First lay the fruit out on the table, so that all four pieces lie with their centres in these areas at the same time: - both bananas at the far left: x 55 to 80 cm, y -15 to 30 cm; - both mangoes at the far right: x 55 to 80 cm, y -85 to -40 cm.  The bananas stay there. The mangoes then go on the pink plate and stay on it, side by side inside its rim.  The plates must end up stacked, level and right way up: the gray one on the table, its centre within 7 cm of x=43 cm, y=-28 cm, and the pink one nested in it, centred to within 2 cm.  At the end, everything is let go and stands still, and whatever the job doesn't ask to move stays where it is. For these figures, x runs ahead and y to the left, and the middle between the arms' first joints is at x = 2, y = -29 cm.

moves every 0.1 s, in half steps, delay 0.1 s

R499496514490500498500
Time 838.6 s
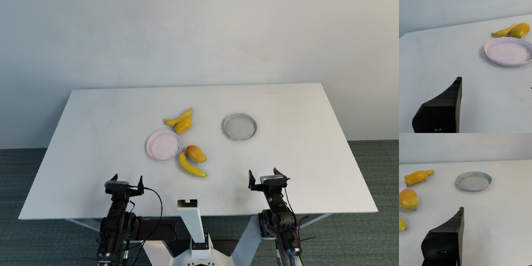C557 R558715340490533594599505509101 L414720338498536593599513497100

R497492528480500497500
R494478544472500497500
R493466556468500498500
R487466565466498498500
R483472569462496498500
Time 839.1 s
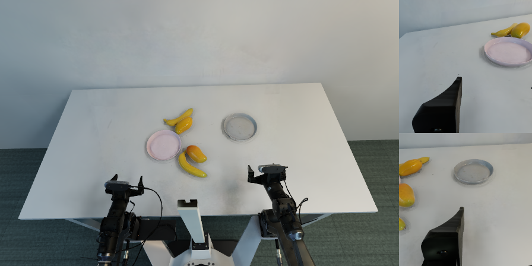C557 R558714346491552585600505508101 L414720338498536593599513497100

R467484566466490498500
R455492562472484499500
R441500557482480503495
R436502551488478505495
R428502548492478506500
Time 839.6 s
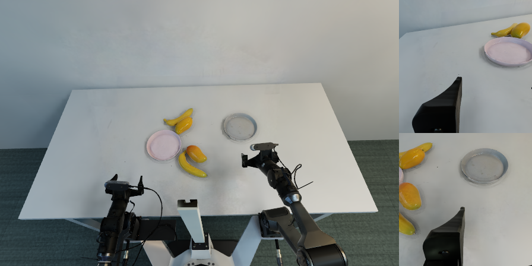C557 R550712359484569571599507515098 L413720338498536593599513497100

R426498550496478506500
R424496548498478506500
R424496546498476506500
R422496542498476506500
R422496540498478506500
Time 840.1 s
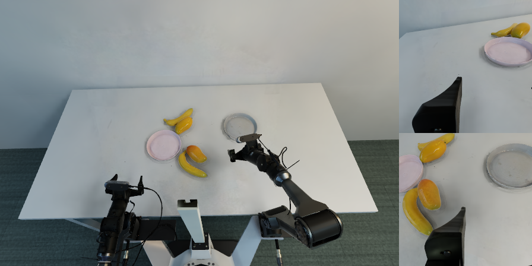C557 R535715366470573562594513530097 L413720338498536593599513497100

R420496536498478506495
R420498534498478506495
R419498530496478506500
R417500526492478504500
R415500518490478502500
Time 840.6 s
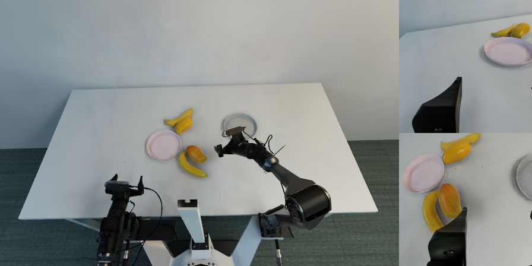C557 R519715373458573554588519543092 L413720338498536593599513497100

R415502514488478503500
R416506510484478501494
R418508508482480501494
R444506503488486499500
R454514500488488497500
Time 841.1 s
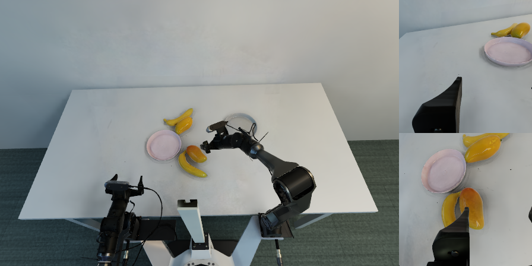C557 R502716376450577540581526553087 L413720338498536593599513497100

R458518498488488497500
R458520500490488496500
R466516498492490496500
R476516499494494496500
R484518499494496496500
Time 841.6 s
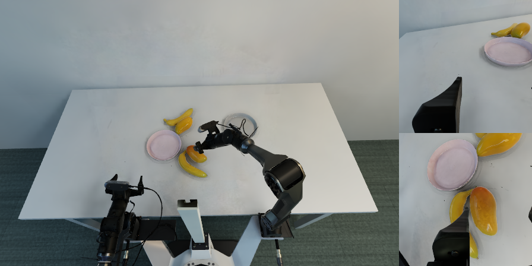C557 R494720375449580531578528556087 L413720338498536593599513497100

R488518501496496496500
R488518501496496496500
R488516501496496498500
R488516499496496498500
R488514499498496498500
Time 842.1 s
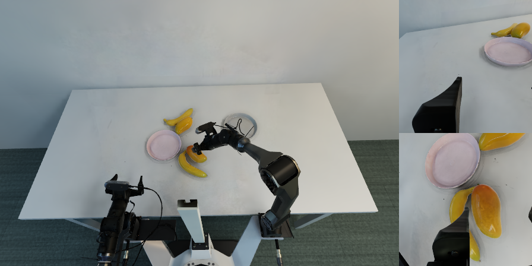C557 R492724375450582527578529556087 L413720338498536593599513497100

R490508498
R492502500
R494498502
R494498504
R496498504
R496498502
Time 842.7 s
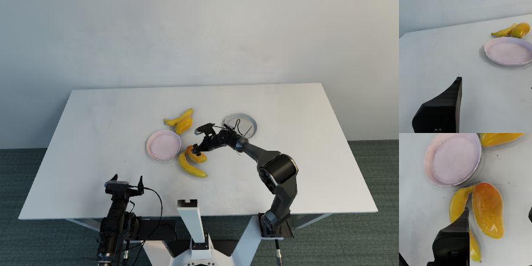C557 R492726375451583526578529556087 L413720338498536593599513497100

R496498502
hold
hold
hold
hold
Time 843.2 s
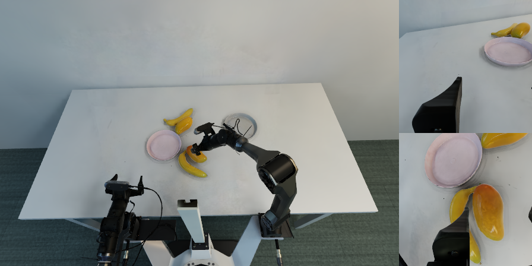C557 R491725375450583526577528557087 L413720338498536593599513497100

R492524498496498496500
R482546497492496494500
R476566495488494493500
R474574497488494491500
R476564497490496493500
R478556499490498495500
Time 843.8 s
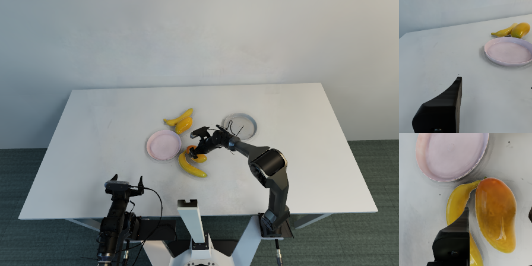C557 R487737374454587518576529558087 L413720338498536593599513497100

R486534501494500496500
R492518502
R498506502498502500460
R500502502500502500460
R500500502500502500460
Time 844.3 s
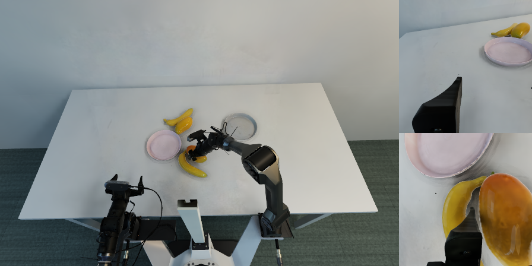C557 R485743374456589514576529558066 L413720338498536593599513497100

R500500502500502500460
R500500502500502500460
R500500502500502500460
R500484502504500502490
R500468502506500506490
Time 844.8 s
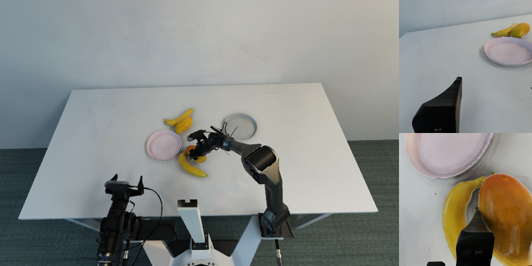C557 R485743374456589514577529557058 L413720338498536593599513497100

R500450502510500507490
R502434500512500509490
R502430498514500509490
R502430498514500509490
R502452498508500508490
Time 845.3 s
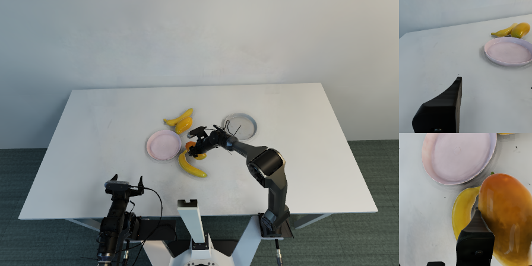C557 R484733374451585520575529560058 L413720338498536593599513497100

R504476498
R506492496
R504494496
R502494496
R502492496
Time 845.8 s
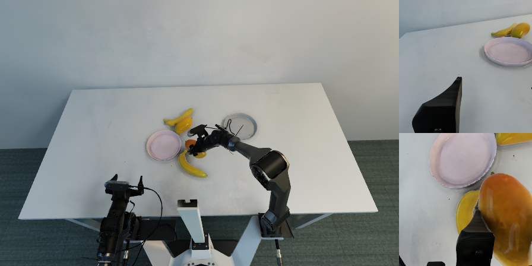C557 R484729374450584522574529561058 L413720338498536593599513497100

R502494498
R502496498
hold
hold
hold
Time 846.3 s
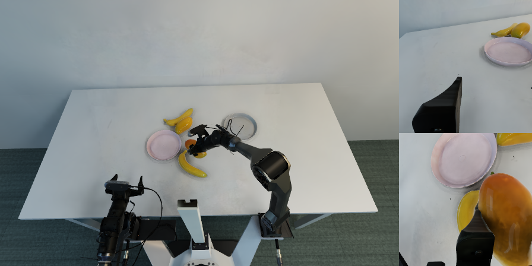C557 R484728374449583522574529561058 L413720338498536593599513497100

hold
R515498523500506498490
R528496545500510498490
R541494566500516498490
R548494578500516498490
R552500578500518498490
R554502575498516496490
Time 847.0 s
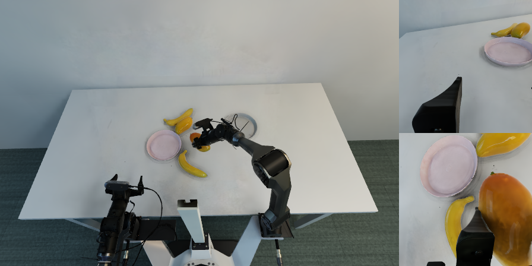C557 R491726384451583526579529555058 L413720338498536593599513497100

R556502571498516496490
R559504569498516496490
R561504569498516498490
R563506567498518498490
R565506565498516498490
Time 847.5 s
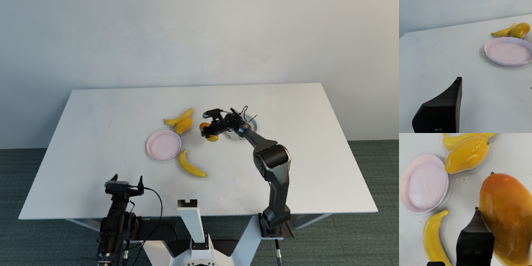C557 R502726398455584531585528545058 L413720338498536593599513497100

R567506563498516498490
R569508561498516498490 L501494514490500500500
R571506559498516496490 L499488528480500501500
R573508556498516496490 L500472544472500501494
R575508554498516498490 L501460556470500499494
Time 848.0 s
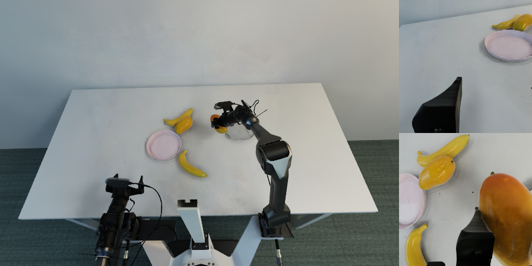C557 R516727410460584535589528535058 L413722340498546589599513495099

R579508552498516498490 L503460564466500496495
R579506550498516498490 L507466566462500494500
R578506548498514498490 L523480557463498482500
R580506546498514498490 L538492546467496472500
R582508542498516498490 L554500533472492461494
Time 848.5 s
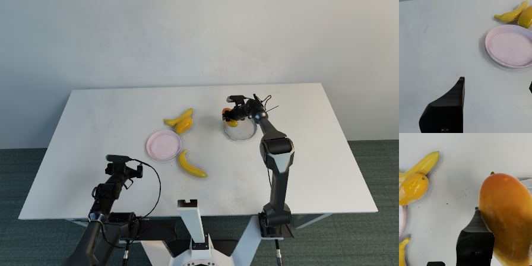C557 R531727420464585539593528524058 L415715351500567574600507493093

R584508540498516498490 L563504527476490457494
R586508538498516498490 L567506521476486455495
R586508536498516498490 L569506519476486455500
R588508532498514498490 L569506517476484457500
R588510530498514498490 L571504515474484457500
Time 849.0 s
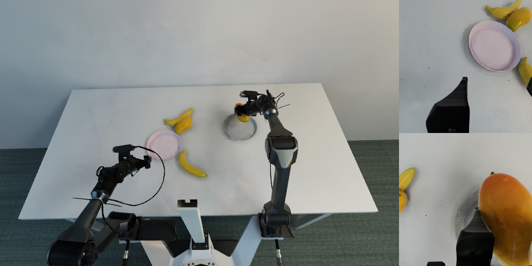C557 R546728427468585542595528515058 L425717356513577563598482501085

R589510528498514498490 L571504513472482459494
R589512526498516498490 L573504510470482461494
R589512524498516498490 L572506506468482464495
R591514522498516498490 L572504504468480466500
R589522518496514500490 L574506502466480466500
